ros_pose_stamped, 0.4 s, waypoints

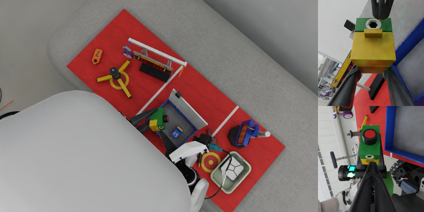R 196 -6 147, 23 82 -53, -6 -53 -85, 0. L 218 48 116, 97 -22 7, -7 -54 -84, 28. Camera 168 -14 795, 11 11 -99, 69 -72 0
right_pose: {position: {x: 0.1960, y: -0.0065, z: 0.1469}, orientation: {x: -0.870, y: 0.084, z: -0.088, w: 0.477}}
right_gripper: {position: 0.0000}
left_pose: {position: {x: 0.2180, y: 0.0478, z: 0.1165}, orientation: {x: -0.560, y: 0.392, z: -0.675, w: 0.277}}
left_gripper: {position: 0.0279}

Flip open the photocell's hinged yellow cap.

right_pose: {position: {x: 0.1961, y: -0.0065, z: 0.1472}, orientation: {x: -0.870, y: 0.084, z: -0.088, w: 0.478}}
left_pose: {position: {x: 0.2190, y: 0.0429, z: 0.1124}, orientation: {x: -0.554, y: 0.400, z: -0.674, w: 0.281}}
left_gripper: {position: 0.0000}
